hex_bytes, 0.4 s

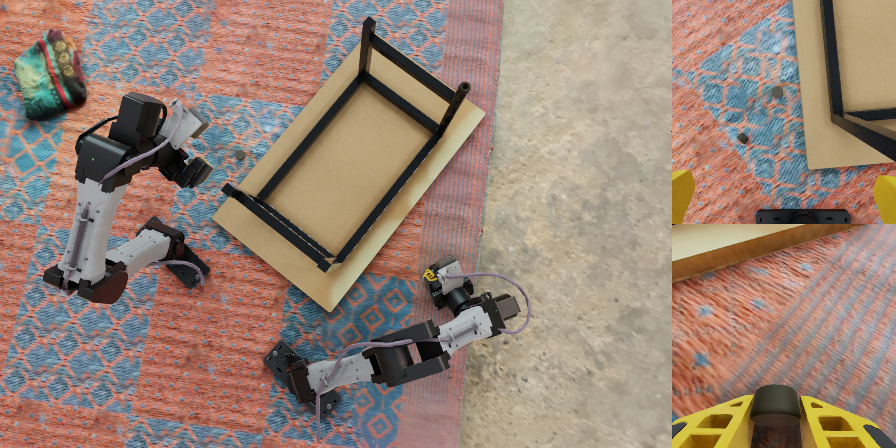R 245 1350 127, -37 59 71, 89 2 45, 23. L -294 1069 344, 33 89 32, 72 -2 -70, 94. Camera 1366, 0 98 18, 100 0 0

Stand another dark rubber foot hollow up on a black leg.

7F080580A7ED86A7FCE18800800800800800800000
